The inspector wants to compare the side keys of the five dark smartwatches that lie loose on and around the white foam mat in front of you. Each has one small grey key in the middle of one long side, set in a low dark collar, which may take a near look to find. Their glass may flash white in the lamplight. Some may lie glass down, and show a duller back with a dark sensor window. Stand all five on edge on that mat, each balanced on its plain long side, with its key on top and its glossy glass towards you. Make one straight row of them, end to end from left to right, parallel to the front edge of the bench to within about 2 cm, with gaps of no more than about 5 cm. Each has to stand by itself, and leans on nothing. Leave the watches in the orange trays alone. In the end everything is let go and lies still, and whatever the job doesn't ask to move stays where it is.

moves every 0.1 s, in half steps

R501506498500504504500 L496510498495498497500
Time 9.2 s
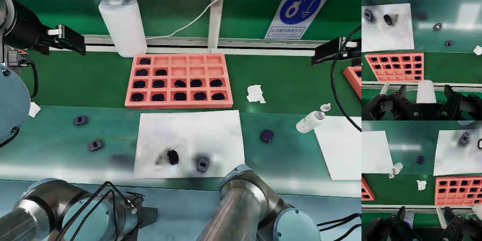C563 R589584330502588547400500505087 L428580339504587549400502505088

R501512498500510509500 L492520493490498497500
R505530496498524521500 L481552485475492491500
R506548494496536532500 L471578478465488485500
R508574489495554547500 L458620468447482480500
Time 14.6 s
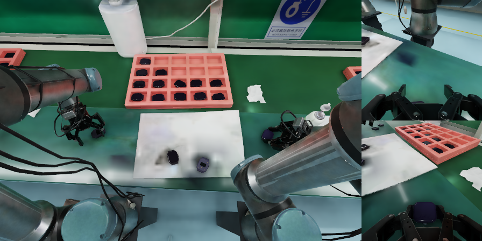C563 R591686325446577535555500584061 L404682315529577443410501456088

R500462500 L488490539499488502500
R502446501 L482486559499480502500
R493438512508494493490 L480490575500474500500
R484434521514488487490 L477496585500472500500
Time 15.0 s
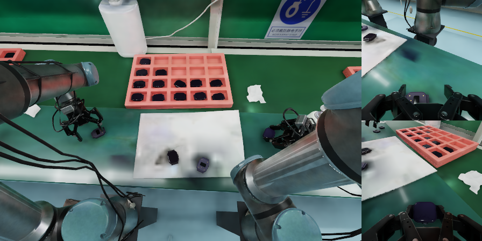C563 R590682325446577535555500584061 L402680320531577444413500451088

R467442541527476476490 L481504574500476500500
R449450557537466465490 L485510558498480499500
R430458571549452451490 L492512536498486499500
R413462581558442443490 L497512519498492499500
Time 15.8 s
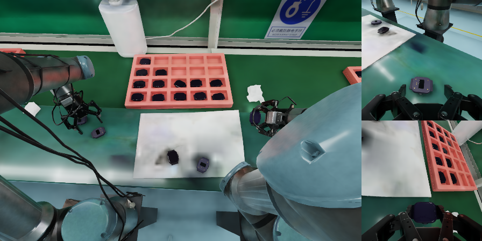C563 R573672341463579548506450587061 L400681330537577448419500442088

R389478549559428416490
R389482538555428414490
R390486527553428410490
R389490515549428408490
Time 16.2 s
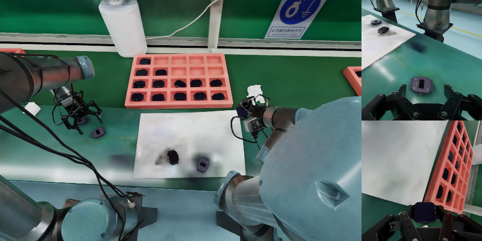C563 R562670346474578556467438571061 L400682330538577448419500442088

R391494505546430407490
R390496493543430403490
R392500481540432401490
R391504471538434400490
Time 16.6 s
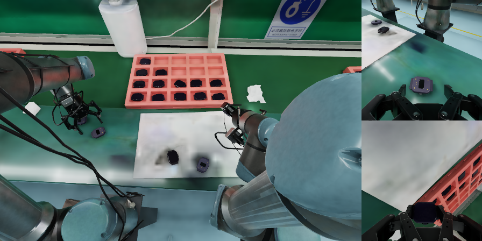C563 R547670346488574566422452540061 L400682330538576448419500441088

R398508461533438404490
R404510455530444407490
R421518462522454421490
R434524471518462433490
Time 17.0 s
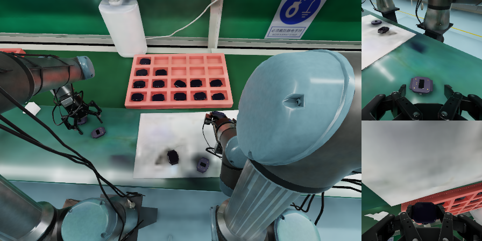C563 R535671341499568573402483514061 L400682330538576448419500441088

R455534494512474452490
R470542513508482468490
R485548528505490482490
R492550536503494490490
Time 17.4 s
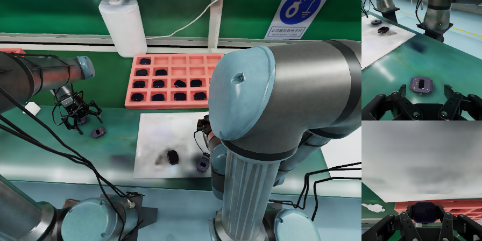C563 R531675341503565576400498505061 L400682330538576448419500441088

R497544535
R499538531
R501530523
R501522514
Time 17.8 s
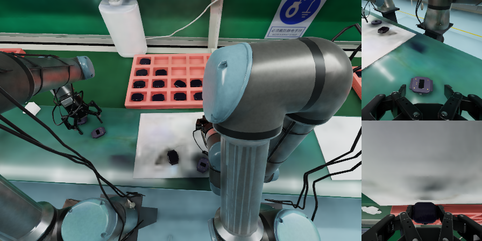C563 R530681345503564577400500504061 L400682330538576448419500441088

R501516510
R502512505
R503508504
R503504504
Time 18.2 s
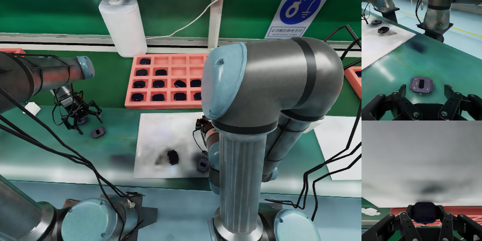C563 R530682346503564577400500504061 L400682330538576448419500441088

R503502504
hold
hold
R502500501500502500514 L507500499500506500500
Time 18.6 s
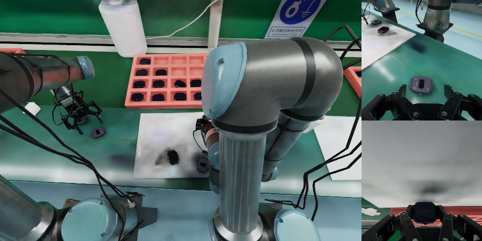C563 R530682346503564577400500504061 L400682330538576448419500441088

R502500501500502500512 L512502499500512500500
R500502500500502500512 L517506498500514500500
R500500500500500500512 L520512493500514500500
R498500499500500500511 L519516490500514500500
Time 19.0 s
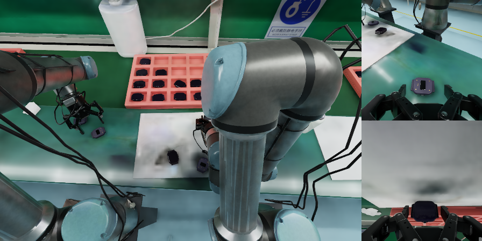C563 R531682346503564577400500504073 L401682330535577446416500446088

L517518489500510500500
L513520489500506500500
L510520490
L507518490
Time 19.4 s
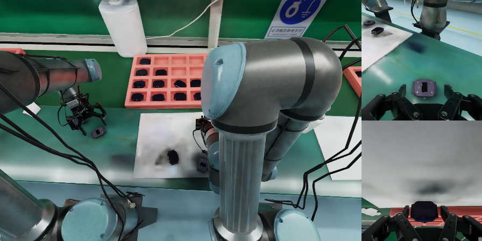C563 R531683346503564577400500504073 L403684329533577445414500448088

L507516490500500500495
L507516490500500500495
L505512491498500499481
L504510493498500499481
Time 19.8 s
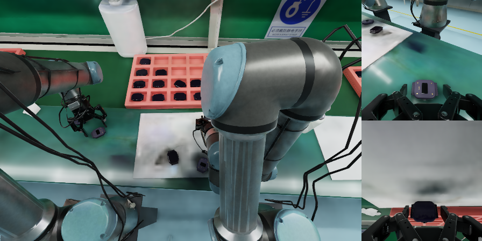C563 R531683346503564577400500504073 L404686328533577445414500448083

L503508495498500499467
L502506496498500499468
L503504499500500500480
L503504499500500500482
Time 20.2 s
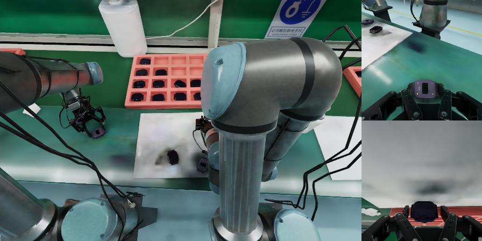C563 R531683346503564577400500504073 L404686328533577445414500448061

L503502499500500500489
L501502498500500500489
L501502498500500500489
R499488493 L501492498
R500478484 L501482498
R499458468 L503462499
R498442453 L502446501
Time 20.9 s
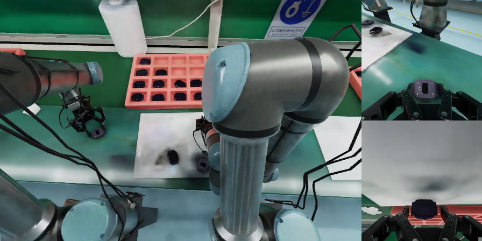C563 R531680344503564577400500504073 L404685327533576445414500448061

R496436441495508509515 L512436507496492507490
R495434434491514518515 L521430511492486514490
R491448429483528532515 L543438517485472528490
R489462428476540544515 L562446524478460540490
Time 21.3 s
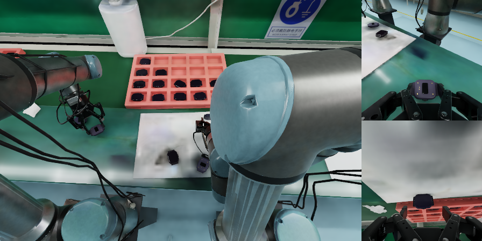C563 R530673337503567574401494510084 L406677328532576444418493444061

R485474422467558557508 L586452530470446556490
R482482415460570565500 L604456538464434567490
R480490410456582569500 L618460543461426577490
R480492407454590568500 L626462545460422583490
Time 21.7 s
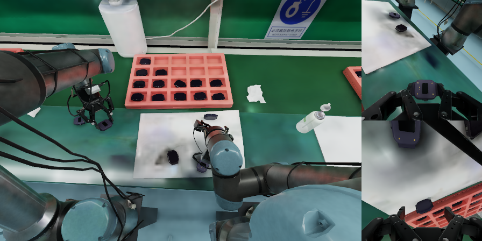C563 R528670328503578562412473538087 L418673332527576440439465429061

R479496404453598566500 L630466545462420587490
R480500403452602563500 L630470545463420589490
R480504403452606556500 L633476544465420590490
R480508403452608551500 L633480544466420593490
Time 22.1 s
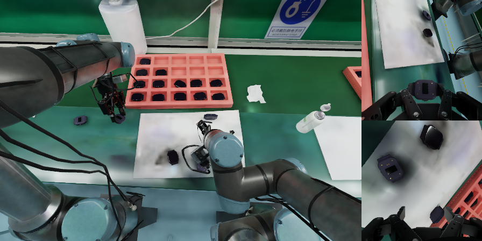C563 R526670316502590544445464575087 L433669337520574436483438423061

R480512403451610544500 L633484544468420594490
R477516404451612540500 L633488544471420596490
R479520404451614532500 L633494544473422597490
R478522406452614526500 L633496544475422598490
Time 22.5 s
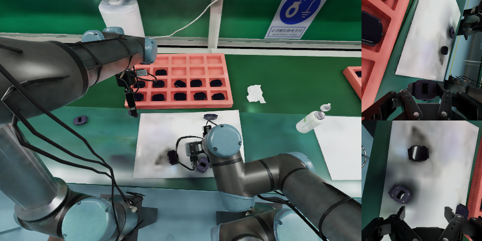C563 R523673305501597524491477597087 L449668343513572432533432435061

R480526414456606519500 L635502545476422599490
R481530422458596514500 L635506545478424600490
R486540438467576507500 L635510545482424601490
R489550453473558504500 L635514545483426602490
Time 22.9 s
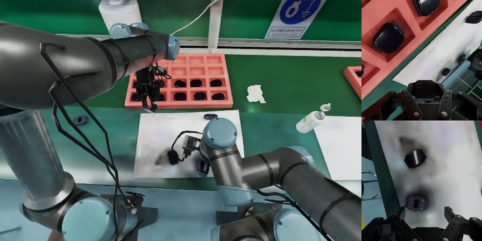C563 R521676295500600506532494595087 L465668348506569428576450458061

R492548468483538502500 L628518542485430599490
R496546482490522501500 L620520540488434594490
R497534489495512502500 L601526527490446578490
R498522495497506501500 L585532516492456566490
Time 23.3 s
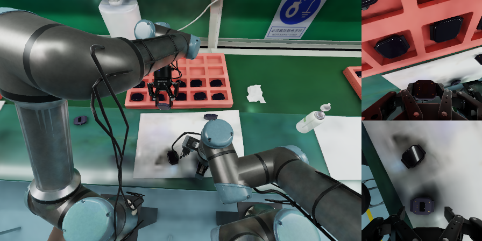C563 R520681293500600501543499590087 L480671353500566425597483485061

R499514497 L559540496495468547490
R501508498 L538546480496480532490
R501504498 L522548468499488518490
L509550462500494509490
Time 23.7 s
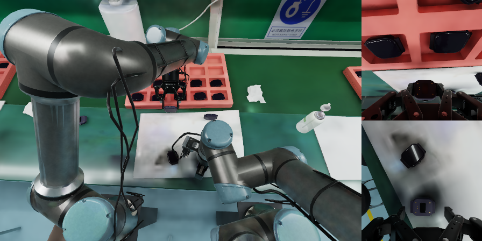C563 R520683292500600500544500590087 L485676351497564423600498495061

L504544463
L501538469
L501526478
L500518487
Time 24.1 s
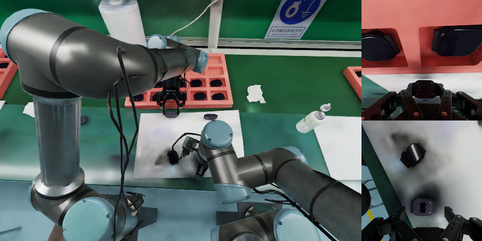C563 R520683292500600500544500590087 L485681347497564423600500496061

L501512494
L501508498
L500504500
hold
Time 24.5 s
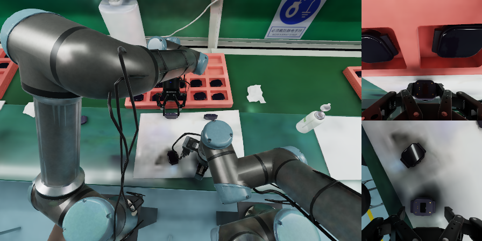C563 R520683292500600500544500590087 L486682347497564423600500496061

hold
hold
hold
R497506501 L500500500499500502514
R494514499 L500500500500500500512
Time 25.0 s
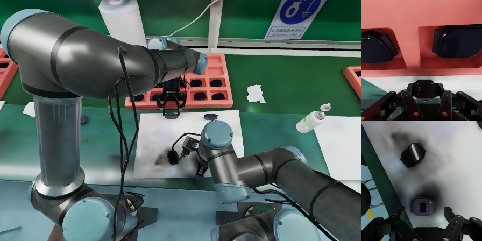C563 R520683292500600500544500590087 L486683347497564423600500496061

R494518499 L500500500500500500512
R495522497 L500500500500500500512
R496522498 L500500500500500500505
R496520498
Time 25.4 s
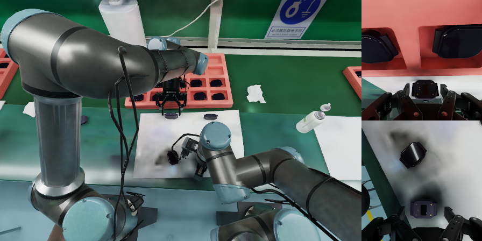C563 R520685292500600500544500590087 L485683346497564423600500496073

R498516499500500500494
R498514499500500500494
R498510499500500500480
R498508499500500500480
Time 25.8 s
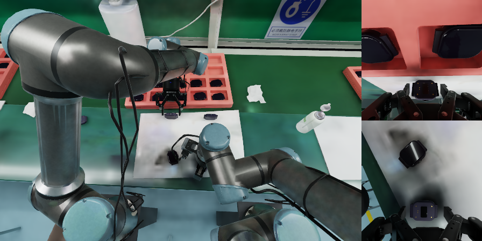C563 R519687292500600500544500590083 L485683346497564423600500496073

R499506497500500500465
R501504498500500500469
R501502498500500500475
R501502498500500500482
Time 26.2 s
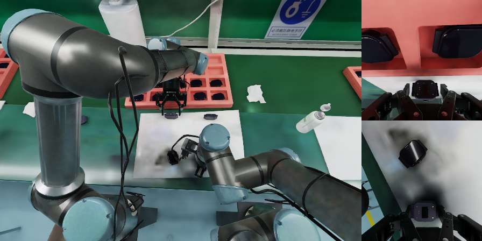C563 R519687292500600500544500590061 L485683346497564423600500496073

R500500500500500500489
R500500500500500500489
R500500500500500500489
R500490500 L500488509
R500482500 L501476519
R500464500 L500456534
R500448504 L499438547
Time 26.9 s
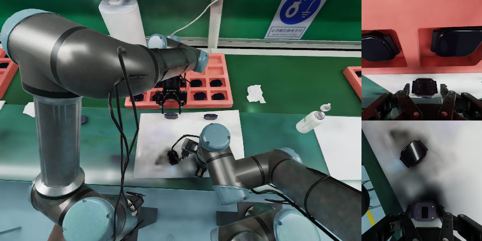C563 R519686292500600500544500590061 L486680348497564423600500496073

R506436519500492500490 L482432547508500502515
R510430533500484500490 L463432544517498502515
R522440564500468500490 L428442525531498505515
R533450591500454500490 L399450509545496506515
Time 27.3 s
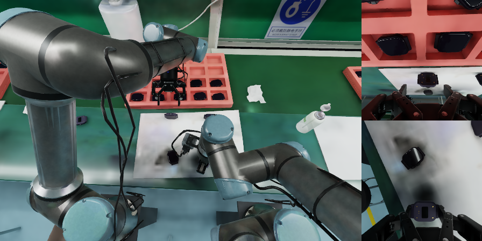C563 R521678295500600500538500592061 L482673353496569427600501496087

R544468617500442500490 L363462492557496508500
R550486634500432500490 L339468482568494509500
R548506626500438500490 L320474476576494511500
R542522611500444500490 L310480473580492511500
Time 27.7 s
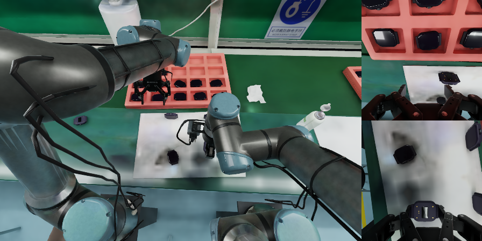C563 R526676310500600500514500599061 L464669352495585447600505499088

R532534581500460500490 L302486471583492511500
R521542554500474500490 L300492470584490509500
R512544532500486500490 L299498469585490507500
R507544517500492500490 L299502469585490507500
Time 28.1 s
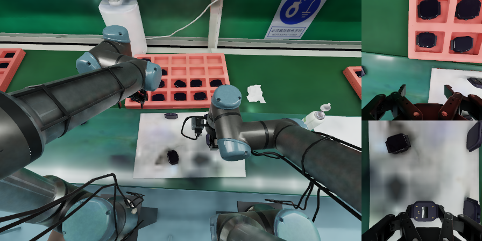C563 R529681317500600499500501600061 L440668348493598479600509505088

R502538508 L299508469585490507500
R501534503 L299512469585490507500
R502526501 L300518467586490505500
R502520501 L300522467584490504500
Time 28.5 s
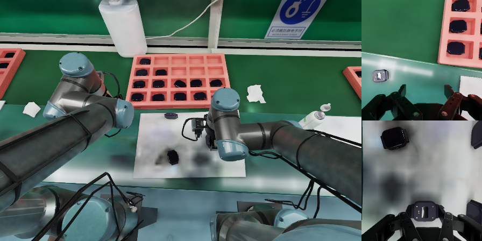C563 R529685318500600499499501600061 L416670346491599514599508512088

R502514501 L305526465582492503500
R500510500 L308530465582492503500
R500506500 L325532467573492503500
L342534469567494502500
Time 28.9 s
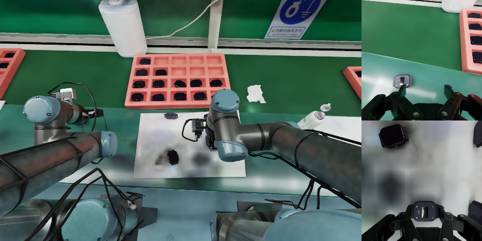C563 R529686318500600499499501600061 L394674343489589545598503517088

L370540480555494503500
L394546490544496503500
L428544500529498502500
L455542508517498502500
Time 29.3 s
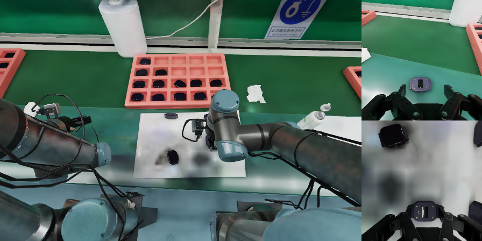C563 R529686318500600499499501600061 L381679342488578561598500519088

L476530507509500500500
L486518509
L493510505
L496504503
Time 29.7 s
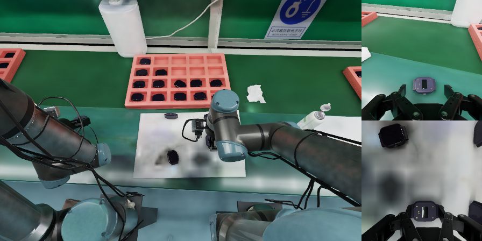C563 R529686318500600499499501600061 L379682342488577563598500519088

hold
hold
hold
hold
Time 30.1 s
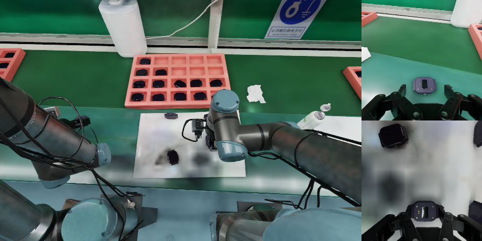C563 R529686318500600499499501600061 L379682343488577563598500519088

R500500500502500501514
R500500500502500501512
R500498500502500501512
R499498502500500500512
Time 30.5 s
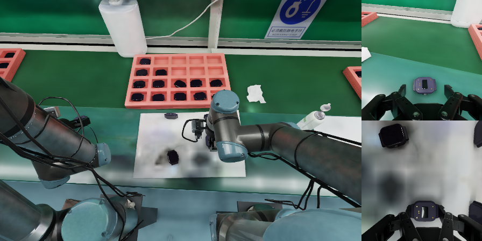C563 R529686318500600500499500600068 L379682343488577563598500519088

R501492503500500500511
R502486501
R501474503
R501462503
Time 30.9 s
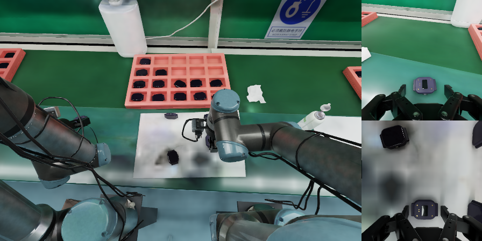C563 R529685318500600500499500600073 L379682343488577563598500519088

R502458501500500509514
R502458501501500519514
R504468500500500538514
R506476501499500556514
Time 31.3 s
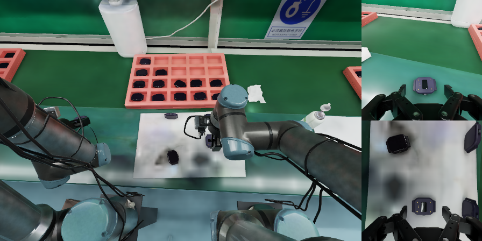C563 R529680318492600500499500600084 L379682343488577563598500519088

R510486499499500574508
R512492499500502589500
R511496501502502590500
R510498503501502587500
